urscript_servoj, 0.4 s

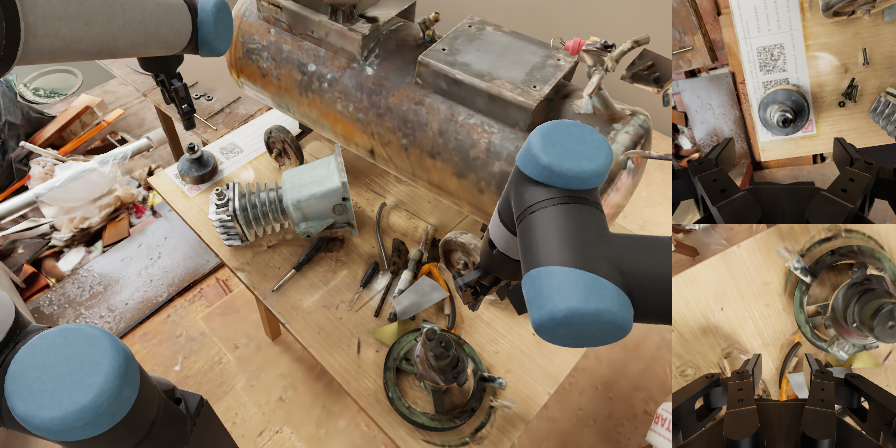R joints -171 -113 142 -123 -90 154, 266 -134 137, 7 1 -100, -57 82 -3, 38. L joints -179 -81 110 -120 -90 42, 509 450 155, 0 -1 -100, -66 -75 0, 85. Camera -112 -17 729, 60 16 -79, 25 -97 -1
servoj([-2.9885, -1.9798, 2.4843, -2.1387, -1.5688, 2.6890]) # right
rq_move(140) # right
servoj([-3.1269, -1.4078, 1.9259, -2.0927, -1.5744, 0.7307]) # left
rq_move(1) # left

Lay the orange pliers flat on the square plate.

servoj([-2.9270, -1.7352, 2.5286, -2.4191, -1.5622, 3.0480]) # right
rq_move(0) # left
